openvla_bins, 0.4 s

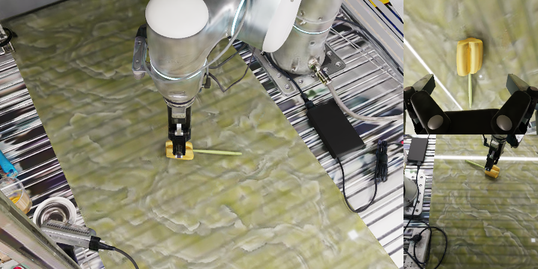R -52 6 1013, -3 45 89, 1 -89 45, 93. Camera 999, 3 -46 -89

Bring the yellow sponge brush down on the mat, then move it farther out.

125 143 157 125 129 130 255
